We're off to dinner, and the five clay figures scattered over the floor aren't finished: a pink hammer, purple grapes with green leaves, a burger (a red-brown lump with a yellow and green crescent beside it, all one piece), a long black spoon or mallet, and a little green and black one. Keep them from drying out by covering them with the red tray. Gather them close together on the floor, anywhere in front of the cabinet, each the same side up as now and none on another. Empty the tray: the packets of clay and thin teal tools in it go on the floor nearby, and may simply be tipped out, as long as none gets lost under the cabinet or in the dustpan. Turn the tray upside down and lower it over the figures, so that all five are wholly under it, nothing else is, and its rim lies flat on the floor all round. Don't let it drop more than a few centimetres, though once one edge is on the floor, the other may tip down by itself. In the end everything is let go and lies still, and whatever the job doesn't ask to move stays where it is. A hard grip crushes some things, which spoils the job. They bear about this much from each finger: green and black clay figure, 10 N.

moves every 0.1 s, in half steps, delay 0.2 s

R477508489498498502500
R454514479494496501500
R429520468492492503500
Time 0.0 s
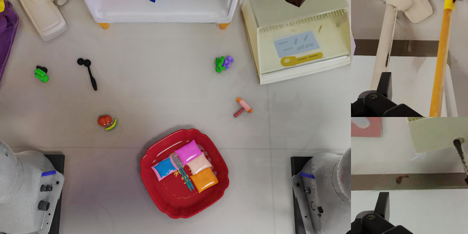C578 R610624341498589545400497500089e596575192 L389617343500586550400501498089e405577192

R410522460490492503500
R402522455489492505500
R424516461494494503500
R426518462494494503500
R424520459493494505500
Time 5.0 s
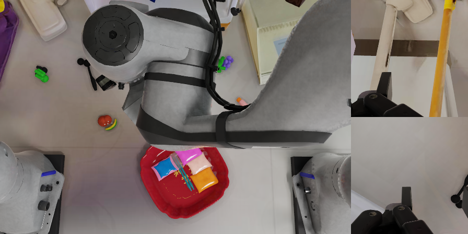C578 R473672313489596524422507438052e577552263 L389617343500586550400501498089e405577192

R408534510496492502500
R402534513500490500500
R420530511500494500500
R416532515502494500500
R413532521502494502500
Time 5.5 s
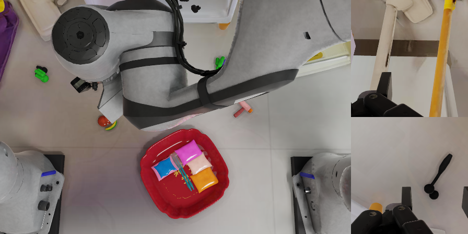C578 R458677313485596522426504433052e571559283 L389617343500586550400501498089e405577192

R403534524504492502500
R419528521504494502500
R417532523504494502500
R413532525504494502500
R404534528506494503500
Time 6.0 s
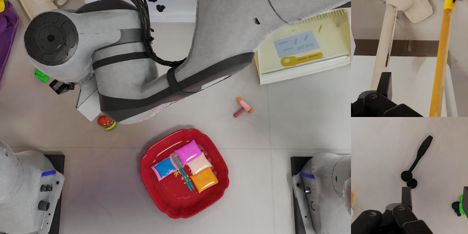C578 R445683315482596521430503428052e561569292 L389617343500586550400501498089e405577192

R419528525504496502500
R417530527504494502500
R412532531506492505500
R404534536506490505500
R420528529506490505500
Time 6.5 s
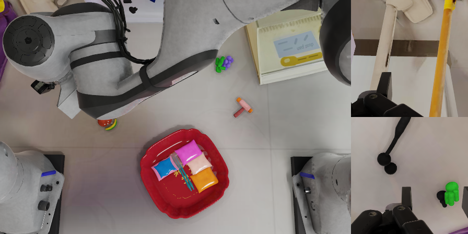C578 R431689317478595521433501426052e552578297 L389617343500586550400501498089e405577192

R418530529506490505500
R420528529506490505500
R420524529506490505500
R426522528506492505500
R435518525506492505500
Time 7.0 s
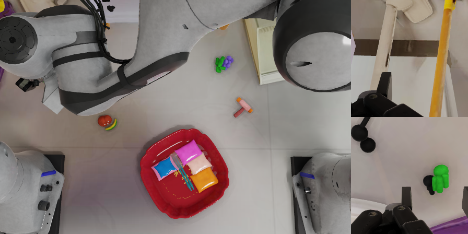C578 R419694320474594521436500423052e544589299 L389617343500586550400501498089e405577192

R453512523506494503500
R459508522506494503500
R466506520506496501500
R468504519506496501500
R468504517506496501500
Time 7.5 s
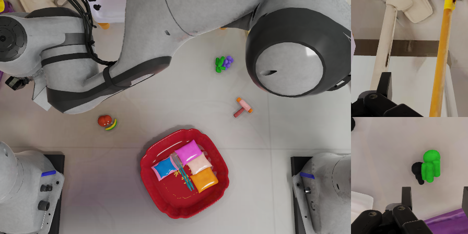C578 R410698322471594520439498421052e539596299 L389617343500586550400501498089e405577192

R470504517506496501500
R472504517506496501500
R474504517506496501500
R480502516506496499500
R484500514506496499500
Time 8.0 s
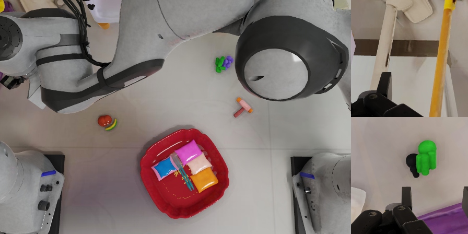C578 R406699323470593520440498420052e537600299 L389617343500586550400501498089e405577192

R489498513506498499500
R493496513506498499500
R494496513506498499500
R494496513506498499500
R495496510
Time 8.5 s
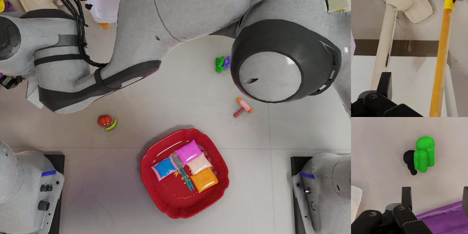C578 R405700323469593520440498420052e536602299 L389617343500586550400501498089e405577192

R495498506
hold
hold
hold
hold
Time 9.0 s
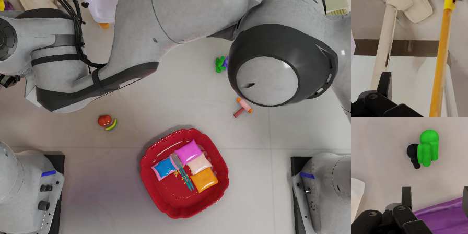C578 R404699325469592523441500419052e535602298 L389617343500586550400501498089e405577192

hold
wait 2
R489512513500500500471
R475524527504500500471
R459542542506502501474
R446556548508502501484
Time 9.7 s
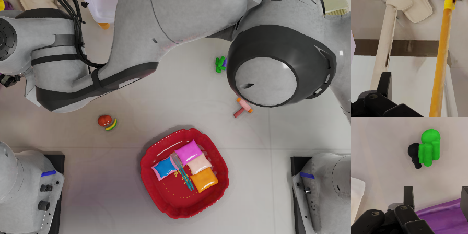C578 R404700326470592523441501419044e534604298 L389617343500586550400501498089e405577192

R449566539506502503493
R457570529
R470568519
R478560514
R483538510
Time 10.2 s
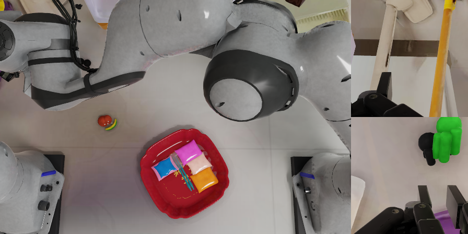C578 R398709332470592526440503420023e529616295 L389617343500586550400501498089e405577192

R485518506
R485502504
R488496503
R500494496
R511496487
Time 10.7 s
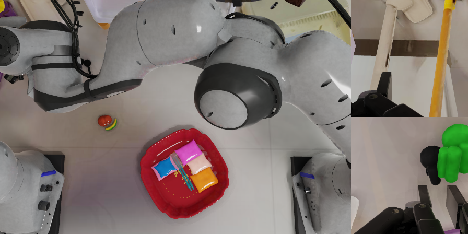C578 R397716333470592527440504420023e527623294 L389617343500586550400501498089e405577192

R529498477
R544498467
R559494460
R573494456
R581494455
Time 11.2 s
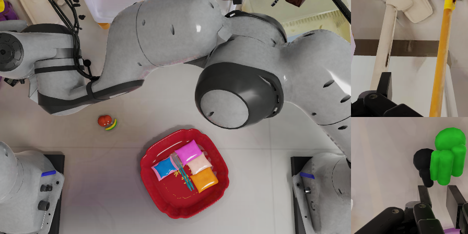C578 R397716331468591527441504419023e527621294 L389617343500586550400501498089e405577192

R587494455
R589494455
R590494453
R592494454
R592494454
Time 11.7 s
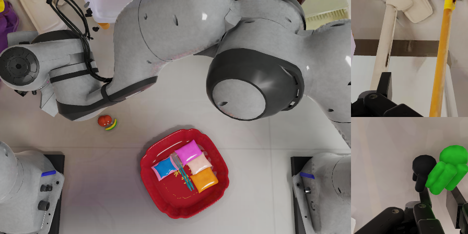C578 R404716325468591527441504419023e531610296 L389617343500586550400501498089e405577192

R592494452
R592494452
R590494452
R585494455
R574494464
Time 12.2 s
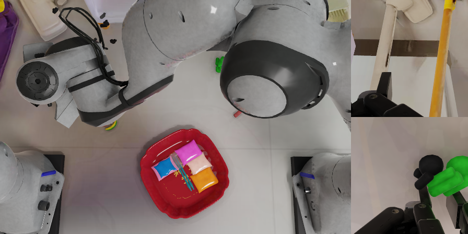C578 R414716318468591528441504419023e534600295 L389617343500586550400501498089e405577192

R570494467
R562492471
R557492472
R553492474
R547492477
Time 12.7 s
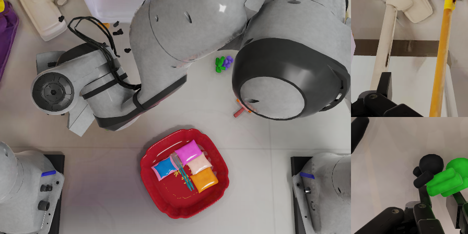C578 R421716313469591528441504419023e536594294 L389617343500586550400501498089e405577192

R545492479
R545492479
R543492477
R538492480
R534492484
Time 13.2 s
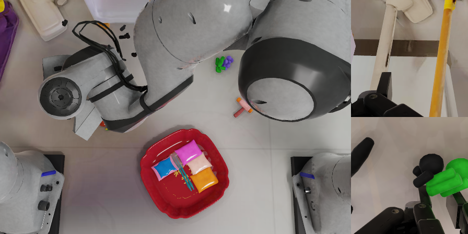C578 R425716311469591527441504419023e537591293 L389617343500586550400501498089e405577192

R530492487
R528492487
R525494489
R519494492
R513496495
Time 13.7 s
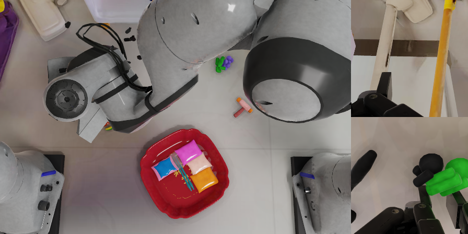C578 R427716310469591527440503420023e538589292 L389617343500586550400501498089e405577192

R506500497
R500502500
R498504500
R496504502
R496504502
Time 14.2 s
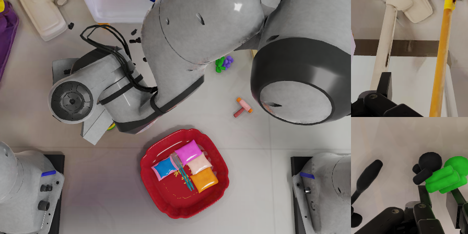C578 R430715309469591527440503420023e540587292 L389617343500586550400501498089e405577192

R494504501
R494504499
R494504499
R494504499
R494504499
R494504499
R494504499
R494504499
R494502499
R496502500
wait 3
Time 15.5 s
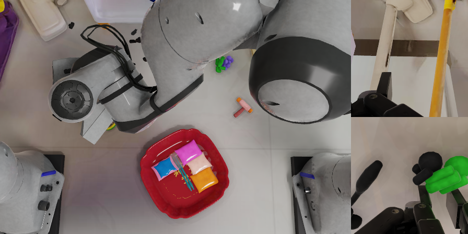C578 R429716309469591527440503420023e539587292 L389617343500586550400501498089e405577192

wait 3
R491492507
R482484514
R487458513
R497438508
R522430519495520493524
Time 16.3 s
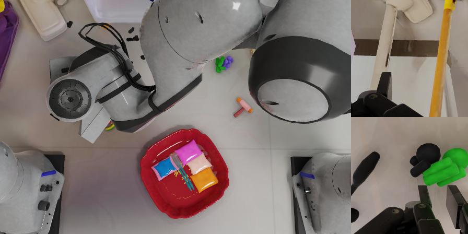C578 R427714309468591527441503419023e540587292 L389617343500586550400501498089e405577192

R545424531493534489524
R562436543491546487521
R572452544491548487512
R565472529493538489500
R562488523493536491500
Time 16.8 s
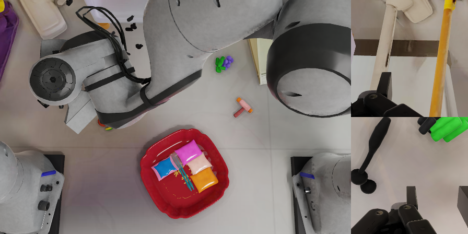C578 R428704315472592527431500428046e543584293 L389617343500586550400501498089e405577192

R558496518491536491500
R554500518491536491500
R549496515493532491500
R543496513495528493500
R537494510495526493500
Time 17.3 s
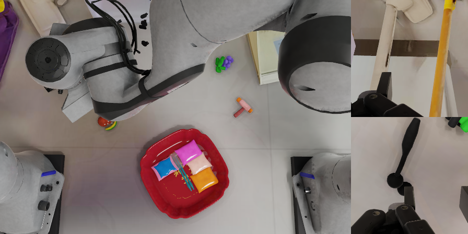C578 R434703322480594527419499442048e546581293 L389617343500586550400501498089e405577192

R535494512497526494500
R533494512497524494500
R531494513496524496500
R529494511496522496500
R525494509498518496500
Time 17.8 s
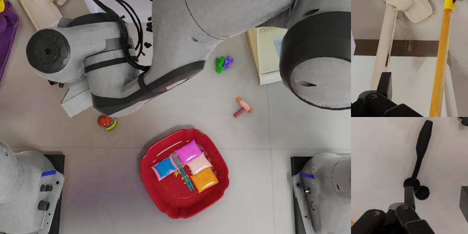C578 R437704324483595526413499450048e546581294 L389617343500586550400501498089e405577192

R524492505498514496500
R520492500501512494500
R520492500501510494500
R520492500501510494500
R518490498500510496500
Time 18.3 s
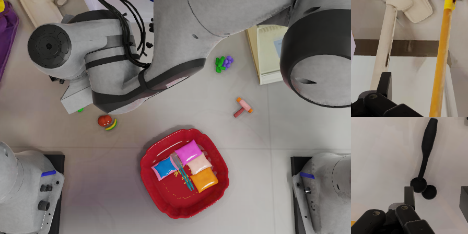C578 R438704326484595526411498454048e547581294 L389617343500586550400501498089e405577192

R514490498500508496500
R512492497500506496500
R510494497
R508498497
R506502497
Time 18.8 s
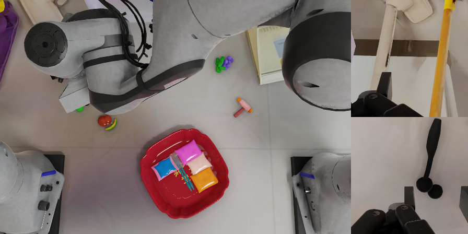C578 R440703326487596526409500458048e547580294 L389617343500586550400501498089e405577192

R504504498
R502504498
hold
hold
hold
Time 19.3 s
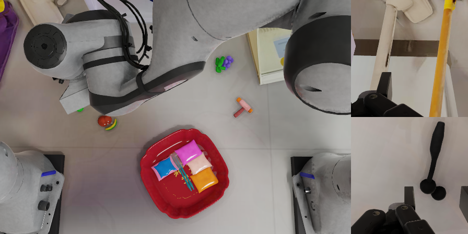C578 R441703326489596527409501458048e547580293 L389617343500586550400501498089e405577192

hold
R498502496500500502494
R501506490500500502494
R501508488
R502508484
R500508484
R500506486
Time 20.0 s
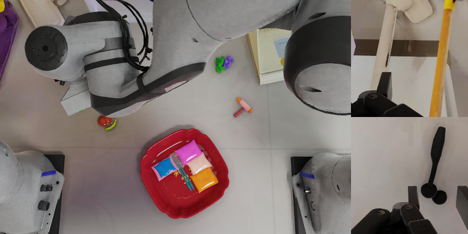C578 R441704324489596526409501459041e547580293 L389617343500586550400501498089e405577192

R501508488
R501508488
R501508490
R501508490504496504500
R501508490504496504500
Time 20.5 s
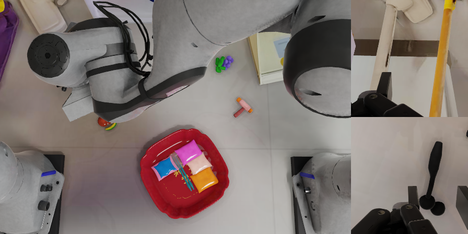C578 R442706321490596525409501459041e546579292 L389617343500586550400501498089e405577192

R501508490504496504500
R501510492504498504500
R499512494504498504500
R496512496504498504500
R496514498504496504500
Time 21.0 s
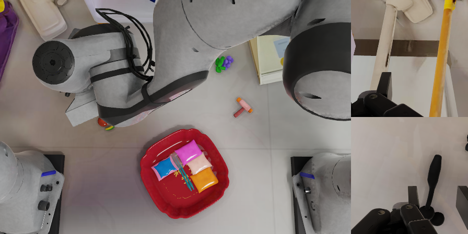C578 R443707319489596525409500459041e546579291 L389617343500586550400501498089e405577192

R494516499504496504500
R494518501504496502500
R492520503
R487524505
R485524504
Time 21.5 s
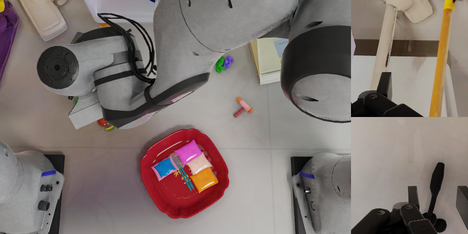C578 R444709318489596526409501459041e546579291 L389617343500586550400501498089e405577192

R483528506
R481532508
R479532508501498506500
R477532510501498506500
R475532509502496504500
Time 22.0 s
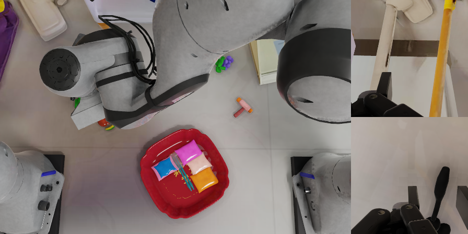C578 R445711318490596526409501459041e545580291 L389617343500586550400501498089e405577192

R475530509
R473528509502496504500
R473526507502496504500
R475524507502496504500
R475524507502496504500
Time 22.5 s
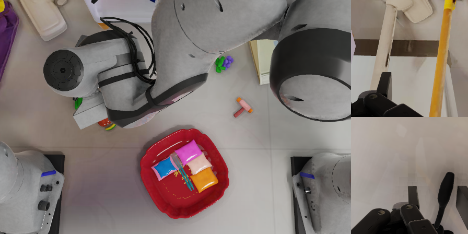C578 R445714319490596526409501459041e544582292 L389617343500586550400501498089e405577192

R475522505501496506500
R475522505501496506500
R475522505504496504500
R477524506
R475522505
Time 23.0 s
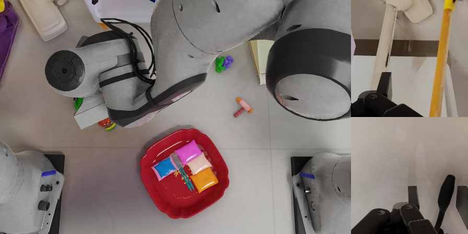C578 R445716319489596526409501459041e543583292 L389617343500586550400501498089e405577192

R475520505
R475516505
R477516508
R477514506
R479516504
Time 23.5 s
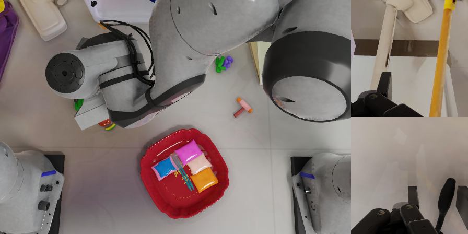C578 R445717319489596526409501458041e543583292 L389617343500586550400501498089e405577192

R486512502
R492510501
R498510498
R502510496
R504510496
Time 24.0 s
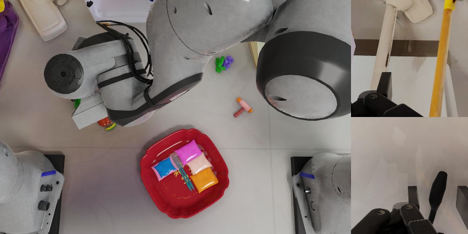C578 R442717320487595527410500457041e542585292 L389617343500586550400501498089e405577192

R500500500
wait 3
R506498497
R511496493
R513496493
R513496493
R513496493498502498460
R513496493498502498460
R513496493498502498462
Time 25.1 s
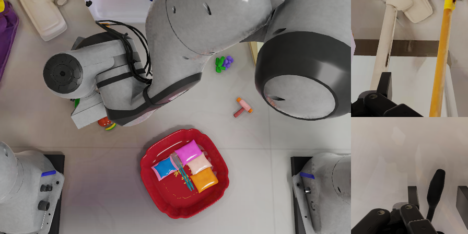C578 R441717321487595528410500457040e541585293 L389617343500586550400501498089e405577192

R513498491496502498471
R513500491496500498480
R513500491496500498483
R513500491496500498483
R513500491496500498483
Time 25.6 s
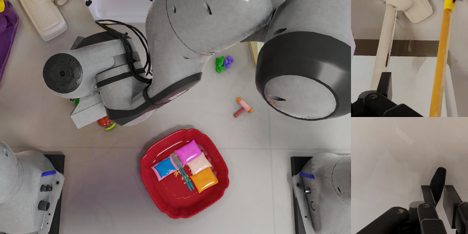C578 R441717321487595528410500457017e542585292 L389617343500586550400501498089e405577192

R513500491
R513500491
R513500491
R513500491
R515484488
R516468482
R524438466
R531408455498496498490
R538410450500490498490
R545422455502486496490
R551444461503486494490
R546462467500486496490
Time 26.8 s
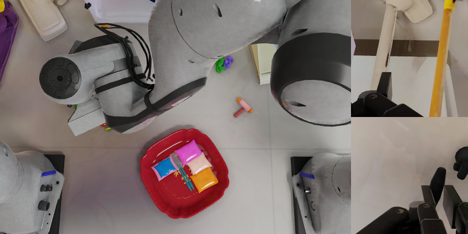C578 R442711314485595526410498456017e544581290 L389617343500586550400501498089e405577192

R537470474500488496490
R528472483500490498490
R521474488500490500490
R517476490500490500490
R517478490500490500490
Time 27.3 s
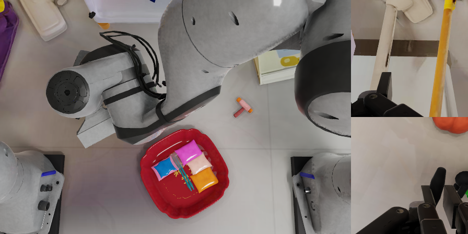C578 R447709308486596526412500452017e547575287 L389617343500586550400501498089e405577192

R515480490502490500490
R513478491502490502490
R510476497502490502490
R508472501504492502490
R507470507504492500490
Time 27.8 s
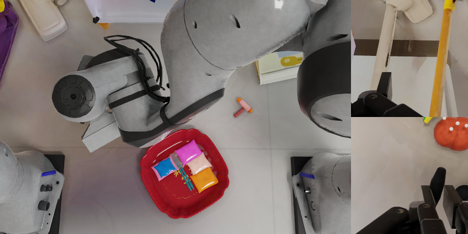C578 R449710305486596524413500450017e547575286 L389617343500586550400501498089e405577192

R505470509506492501490
R505470509506492501490
R505470509504492500490
R507472507504494500490
R508480505
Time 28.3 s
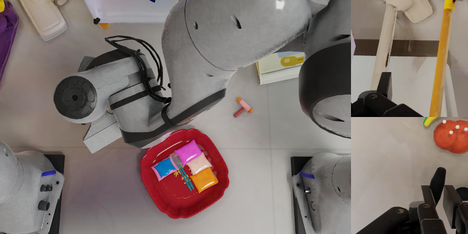C578 R449709305485596524414500449017e548574286 L389617343500586550400501498089e405577192

R506490503
hold
R500504498
R498506498
R496506500
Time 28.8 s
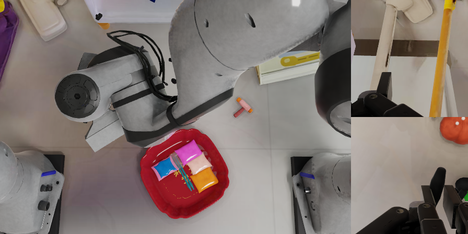C578 R450706305485595525415500447017e550572285 L389617343500586550400501498089e405577192

R494504499
R494504499
R494504499
R494504501
R496504502
R496504502
R494504501
R494504501
R494502501
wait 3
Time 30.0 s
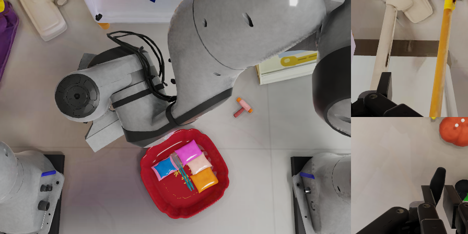C578 R450706305485596525415500447017e550572286 L389617343500586550400501498089e405577192

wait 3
R500512500
R500526502
R498540502
R496548504
R494550503
R492550503
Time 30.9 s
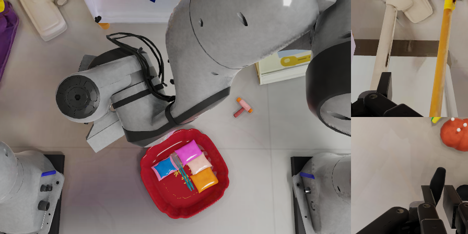C578 R450709305485596525416501446017e548574287 L389617343500586550400501498089e405577192

R492534501
R492520501
R492508503
R494502503
R496502504
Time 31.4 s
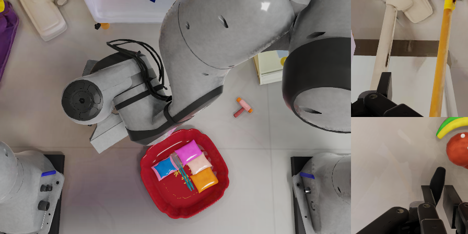C578 R450716305486596524416501446017e545578288 L389617343500586550400501498089e405577192

hold
R498500500502502502514
R500500500500502502512
R502498500500502500512
hold
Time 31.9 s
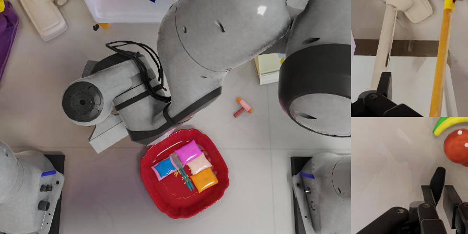C578 R449717305485596525415500447021e544578287 L389617343500586550400501498089e405577192

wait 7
R504474498
R506452497
R536424484496498496540
R571406474493494489540
R604418467492490483538
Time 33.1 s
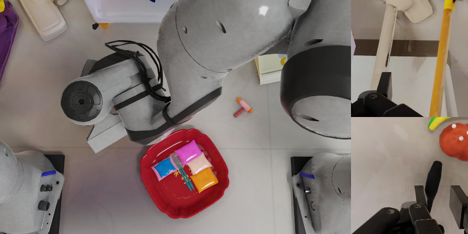C578 R448714306484595525414499448031e546577287 L389617343500586550400501498089e405577192

R624436467492488481529
R630456468492488479520
R604476473494490483512
R599480475494490485500
R599480475492490485500
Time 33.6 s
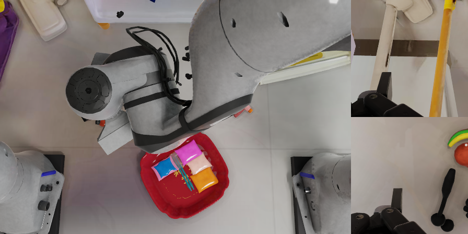C578 R461703301489598519416502446069e557566283 L389617343500586550400501498089e405577192

R610478472490488483500
R589478480494490485500
R592480486494490485500
R598482489492490485500
R610484488490490485500
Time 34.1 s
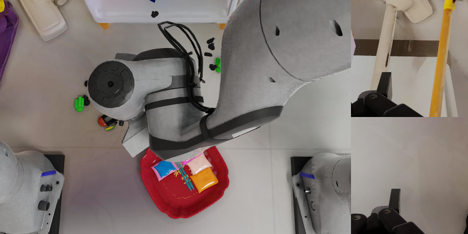C578 R475701297496599513418505442070e565560278 L389617343500586550400501498089e405577192

R587486491491490489500
R591488498491490489500
R597490501491490489500
R606494502487490487500
R586492503491492489500
